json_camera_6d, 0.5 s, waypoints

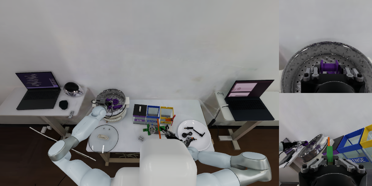R 181 287 1159, -62 -47 62, 67 10 74, 14. L -288 63 1349, 5 -28 96, 100 8 -3, 50. Camera 1339, -1 -64 -77
{"right": {"position": [0.181, 0.287, 1.159], "rotation": [0.410, -0.875, -0.256, 0.666, 0.096, 0.740], "gripper": 0.014}, "left": {"position": [-0.288, 0.063, 1.349], "rotation": [0.068, -0.958, -0.278, 0.997, 0.078, -0.026], "gripper": 0.050}}

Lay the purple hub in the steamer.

{"right": {"position": [0.181, 0.287, 1.159], "rotation": [0.410, -0.876, -0.256, 0.666, 0.096, 0.739], "gripper": 0.000}, "left": {"position": [-0.357, 0.056, 1.457], "rotation": [-0.161, -0.967, -0.197, 0.971, -0.191, 0.145], "gripper": 0.008}}
